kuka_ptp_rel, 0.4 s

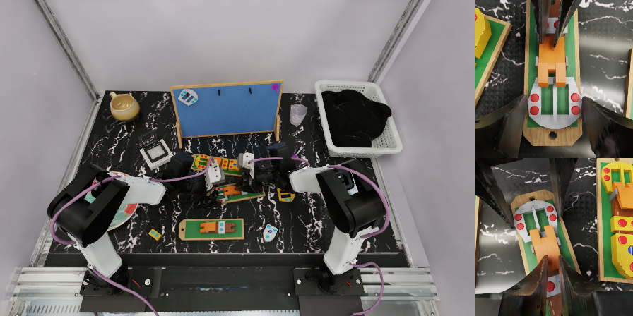R joints 23 106 45 14 -55 -40, 299 -42 44, 5 91 -41, 100 -5 1, 9. L joints -32 102 40 19 38 29, 279 26 27, 17 -83 -53, -98 -20 0, 61. Camera -124 -21 889, 54 -2 -84, 0 -100 2

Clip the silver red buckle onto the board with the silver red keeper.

R: GRIP(8.4)
L: PTP_REL {A1 -0.03, A2 0.01, A3 0.02, A4 0.01, A5 -0.05, A6 -0.03}
L: GRIP(49.6)
